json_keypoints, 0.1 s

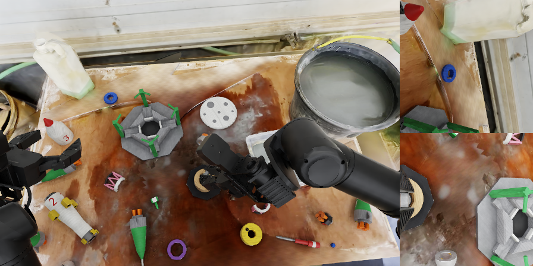R 358 -42 80, 30 40 -87, 80 -59 0, 18. L 482 337 128, 79 -23 -57, -29 -96 -1, 108. Camera 155 -5 761, 44 -3 -90, -7 -100 0
{"right": {"points": [322.6, -89.5, 184.1, 342.8, -30.3, 79.9, 373.4, -52.9, 79.9]}, "left": {"points": [387.0, 365.2, 195.6, 463.6, 276.0, 127.4, 500.2, 398.4, 128.0]}}

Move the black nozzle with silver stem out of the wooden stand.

{"right": {"points": [321.7, -88.6, 184.1, 349.1, -34.7, 80.0, 365.2, -46.7, 79.9]}}
